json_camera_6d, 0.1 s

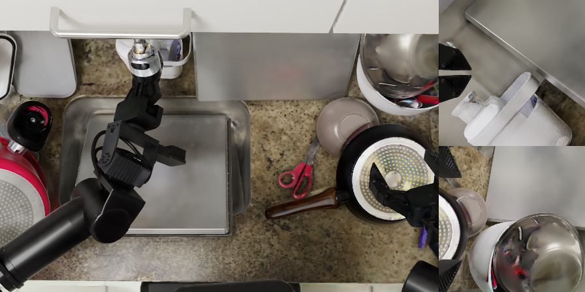R 350 19 1084, -20 -64 75, 97 -23 6, 103. L -139 -185 1113, 14 -92 37, -75 15 64, 6. Camera 1266, 0 -22 -98
{"right": {"position": [0.350, 0.019, 1.084], "rotation": [-0.128, -0.738, -0.662, 0.972, -0.226, 0.064], "gripper": 0.103}, "left": {"position": [-0.139, -0.185, 1.113], "rotation": [0.643, 0.372, 0.669, -0.752, 0.147, 0.642], "gripper": 0.006}}

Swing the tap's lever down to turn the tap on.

{"right": {"position": [0.350, 0.019, 1.084], "rotation": [-0.128, -0.738, -0.662, 0.972, -0.226, 0.064], "gripper": 0.103}, "left": {"position": [-0.145, -0.180, 1.098], "rotation": [0.839, 0.256, 0.480, -0.520, 0.114, 0.847], "gripper": 0.004}}
